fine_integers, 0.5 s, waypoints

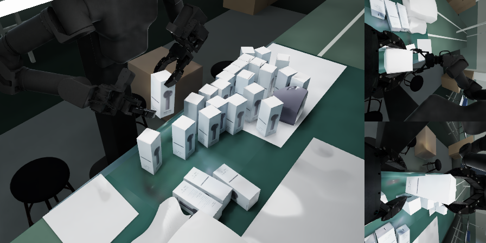R 143 -73 231, 9 78 -62, 99 -11 0, 88. L 167 -7 344, -18 -73 -66, -97 22 2, 68. Camera 893 -746 1022, -49 58 -65, 77 64 -1
14300,-7262,23140,-17904,-15966,-8694,8847,16725,-741,34436,14908,-18559,6586,6810

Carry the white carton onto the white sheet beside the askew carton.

14299,-7288,23124,-17900,-15968,-8703,8849,21622,-650,37762,15546,-18319,7035,6472
